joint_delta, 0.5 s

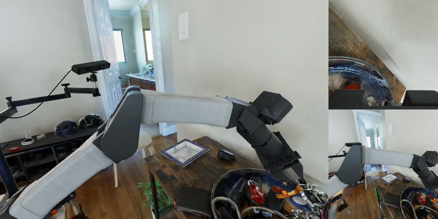R joints -14 148 136 -35 4 -65, 614 -210 92, 64 -23 -73, 52 -57 64, 14. Camera 194 -357 410, 41 86 -31, 89 -45 -8

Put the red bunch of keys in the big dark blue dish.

R493505476528506498486
